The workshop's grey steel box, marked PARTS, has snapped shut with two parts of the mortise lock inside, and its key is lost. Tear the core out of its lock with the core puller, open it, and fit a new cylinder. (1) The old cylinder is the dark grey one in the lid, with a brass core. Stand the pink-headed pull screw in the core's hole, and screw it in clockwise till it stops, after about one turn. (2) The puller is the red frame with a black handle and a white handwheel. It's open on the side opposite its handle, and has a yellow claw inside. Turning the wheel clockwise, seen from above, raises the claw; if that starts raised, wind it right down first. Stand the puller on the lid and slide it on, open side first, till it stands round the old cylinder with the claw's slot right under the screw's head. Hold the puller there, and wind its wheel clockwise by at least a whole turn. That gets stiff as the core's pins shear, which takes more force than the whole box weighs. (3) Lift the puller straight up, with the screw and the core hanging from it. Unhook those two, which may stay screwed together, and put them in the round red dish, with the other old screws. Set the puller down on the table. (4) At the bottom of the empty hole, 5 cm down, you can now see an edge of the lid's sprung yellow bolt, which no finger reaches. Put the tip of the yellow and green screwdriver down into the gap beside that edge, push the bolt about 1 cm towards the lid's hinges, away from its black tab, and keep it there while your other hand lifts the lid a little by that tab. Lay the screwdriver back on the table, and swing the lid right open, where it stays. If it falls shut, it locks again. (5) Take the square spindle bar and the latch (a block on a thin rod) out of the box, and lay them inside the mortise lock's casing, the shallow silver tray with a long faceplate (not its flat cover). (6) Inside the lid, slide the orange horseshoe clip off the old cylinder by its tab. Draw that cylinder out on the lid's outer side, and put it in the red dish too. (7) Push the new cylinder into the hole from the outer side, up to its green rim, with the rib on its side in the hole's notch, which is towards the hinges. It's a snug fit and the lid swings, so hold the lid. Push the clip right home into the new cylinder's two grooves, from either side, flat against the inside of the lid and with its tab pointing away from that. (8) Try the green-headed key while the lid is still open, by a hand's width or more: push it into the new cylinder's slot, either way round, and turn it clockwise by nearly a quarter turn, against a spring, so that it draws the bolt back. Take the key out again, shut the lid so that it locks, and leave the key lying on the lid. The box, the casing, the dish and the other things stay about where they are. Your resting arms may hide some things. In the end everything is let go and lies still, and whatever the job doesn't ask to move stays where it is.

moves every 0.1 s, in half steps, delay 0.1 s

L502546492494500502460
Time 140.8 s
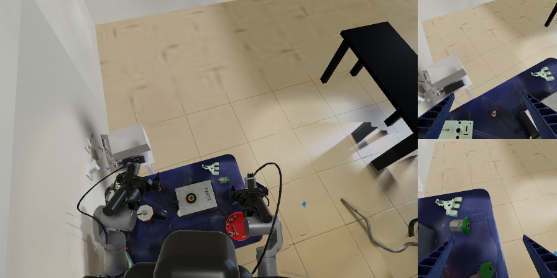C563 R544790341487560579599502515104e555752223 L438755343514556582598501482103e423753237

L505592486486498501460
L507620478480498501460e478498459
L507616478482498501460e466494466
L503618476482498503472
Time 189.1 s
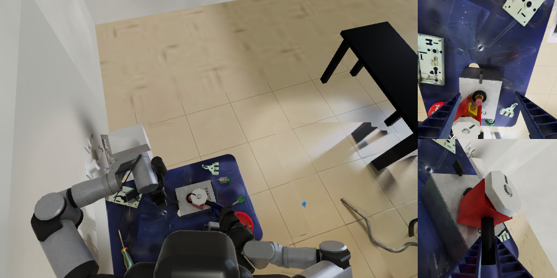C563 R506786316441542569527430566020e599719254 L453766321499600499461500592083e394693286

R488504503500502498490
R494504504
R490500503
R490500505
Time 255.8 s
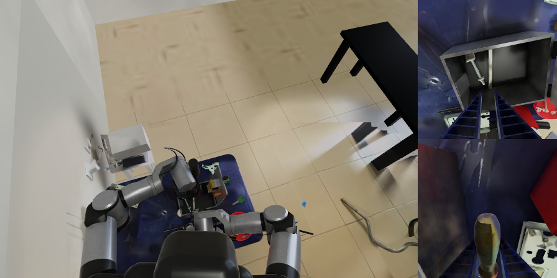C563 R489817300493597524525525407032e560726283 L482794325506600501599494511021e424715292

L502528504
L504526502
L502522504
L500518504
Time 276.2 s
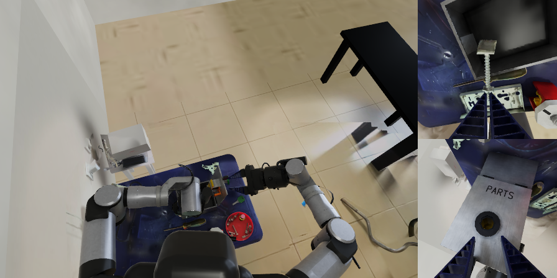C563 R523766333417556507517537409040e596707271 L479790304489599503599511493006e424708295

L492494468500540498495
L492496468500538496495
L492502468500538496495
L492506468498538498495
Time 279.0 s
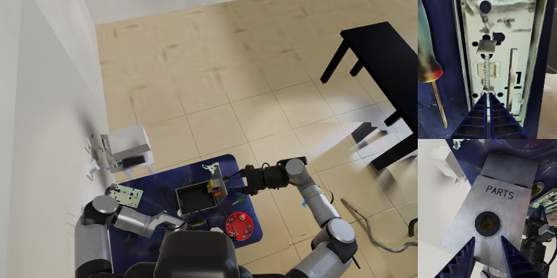C563 R523766333417556507517537409040e596707271 L470816276503600501519500402006e414717288

hold
hold
R500500500500500500520 L500500500500502500514
R500500500500500500520 L500500500500502500513
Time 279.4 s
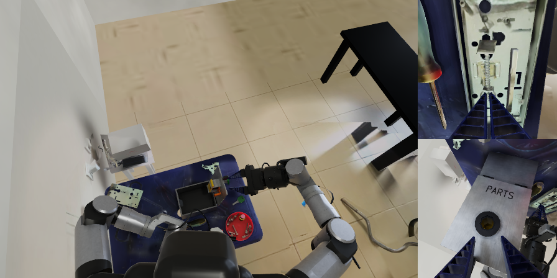C563 R523766333417556507517537409044e596707271 L470816276503600500518500402007e414718288

R500500500500500500511 L500500500500500500510
hold
hold
hold
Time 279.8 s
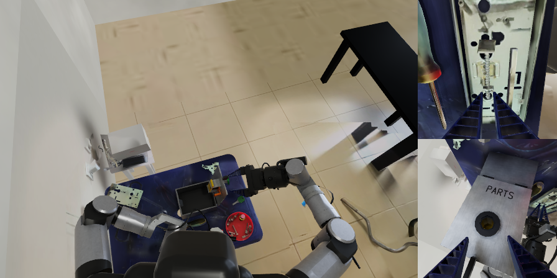C563 R523766333417556507517537409059e596707271 L470816276503600500518500402017e414717288

L500484500
L500468500
L511456513502500492500
L519454523505500484500
L530450538507498472500
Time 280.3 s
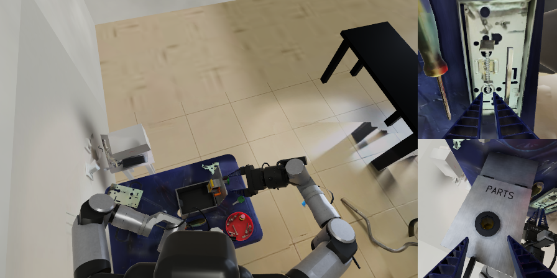C563 R523766333417556507517537409059e596707271 L471810277506600501518500402017e411714289

L540450546510498464500
L542448550510498462500
L540450548508498462500
L539450552508496462500e444486467
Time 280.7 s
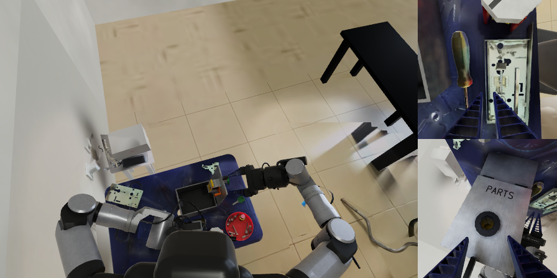C563 R523766333417556507517537409059e596707271 L479800286530595507520501402017e400708286

L540450550510496462500e450492465
L540450548510496462500
L540450548508498462500
L537450554508498462500
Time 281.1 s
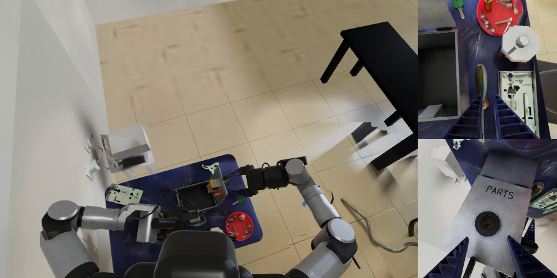C563 R523766333417556507517537409059e596707271 L488790295555582513522501402017e391705280

L535450556510496462500
L535452554510496464500
L535452552510496464500
L535452554510496462500
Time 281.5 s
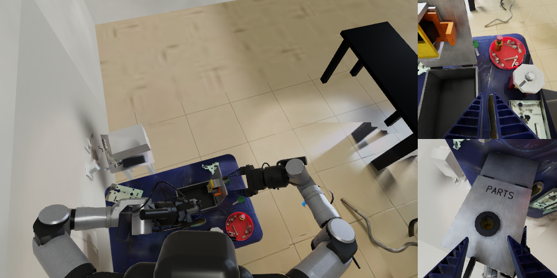C563 R523766333417556507517537409059e596707271 L496779306575563519523501403017e387704277

L533452552508496462500
L530460546508496468500
L528466541507498472500
L521476529505498480500
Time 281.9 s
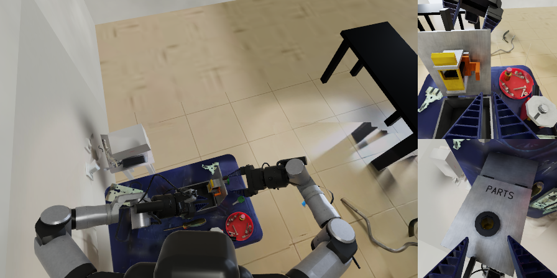C563 R523766333417556507517537409059e596707271 L503769315588540524526501403017e388706277

L511486521503498488500
L506492508
L500498504
hold
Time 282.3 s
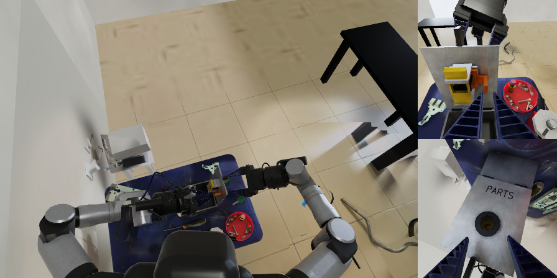C563 R523766333417556507517537409059e595707271 L506767318591533525527500404017e390707278

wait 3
R488508501 L512506507
R480514503502498498500 L521510511
R478516501 L524510509
R488508501 L512504509
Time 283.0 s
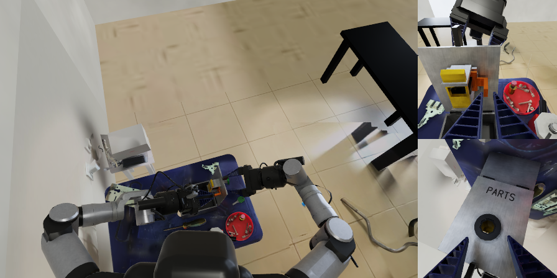C563 R521768333418556507518538409059e595708272 L508768319591533525527500404017e392709279

R490508501 L510504506
R490508501 L512504507
R488510501 L514504505
R490510501 L512504507502498500500
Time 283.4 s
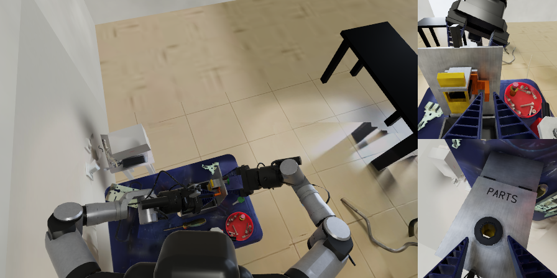C563 R519769334418556507518538410059e593709272 L510769320591533525527500404017e394711280

R490508501 L512504507e506516496
R490508501 L510506504
R492506502 L508504506
R496504500 L504502504
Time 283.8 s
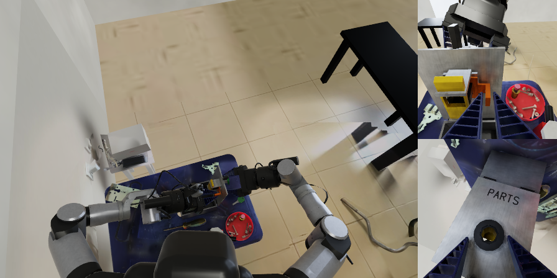C563 R517771334418556507519538410059e592710273 L513770321591533526527500404017e395713280

L500500504
L500498504
L500498504
L500498504
L500498504
L500498504
L500498504
R498502500500500500460 L500498504500498500483
R496504500500500500460 L500498504500498500483
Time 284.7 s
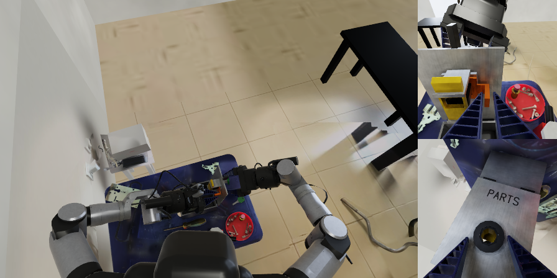C563 R517771334418556507518538409053e592710273 L513770321591533526528501404012e396713280

R496502500500500500460 L500500500500500500493
R498500502500500500460 L500500500500500500494
R498502502500500500460 L500500500500500500494
hold
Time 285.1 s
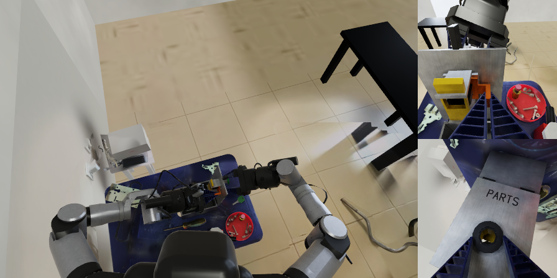C563 R516771334418556507519538409046e592710273 L513770322591533527528501404006e395714280

R496500504 L502500490
R496500506 L505500482
R498502504 L509500474
R500502500 L512500467
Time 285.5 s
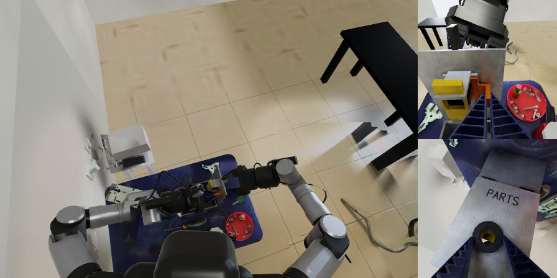C563 R516771334418556506519538409046e592710274 L513770321590533528529502404006e395715278

L511502473
L507502480
L507502482
L507502480
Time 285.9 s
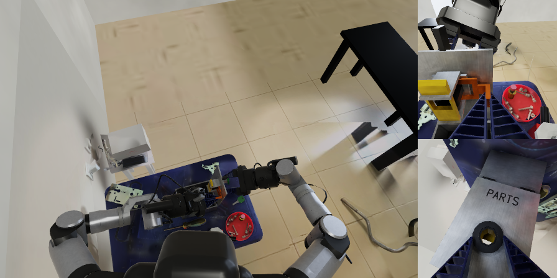C563 R516771334418556507519538409046e592710273 L514770317590533527529501404006e394719275

L505502486
L505500488
L505500486
L507500484
